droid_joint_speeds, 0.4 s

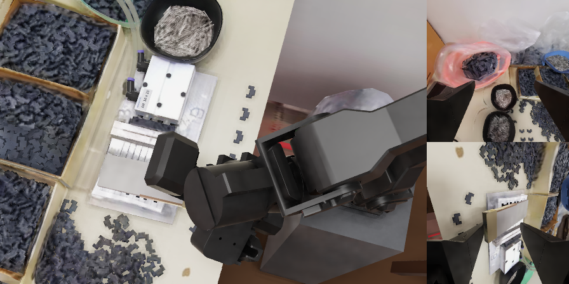R joints 33 51 23 -29 20 -63, 220 -147 62, 62 0 -78, 78 0 62, 52. L joints -1 71 74 -43 1 -1, 358 213 279, 77 -2 -64, -1 -100 2, 86. Camera 143 -2 756, 8 -29 -95, -96 -26 -1

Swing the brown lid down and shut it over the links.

[0.04, 0.04, -0.18, 0.21, 0.02, 0.04, 0.39, 0.00, 0.00, 0.00, 0.00, 0.00, 0.00, 0.00]
